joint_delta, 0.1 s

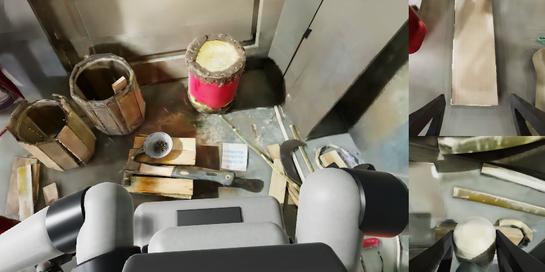R joints -35 82 -81 -92 -38 1 -24, 238 -456 101, 11 -15 -98, 89 46 3, 42. L joints 0 79 -83 -73 105 -47 -10, 100 532 38, 58 24 -78, 39 -92 0, 68. Camera 14 21 990, 45 -3 -89, -7 -100 0

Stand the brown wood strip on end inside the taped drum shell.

R465452504486417444480458 L508481514525502514495501
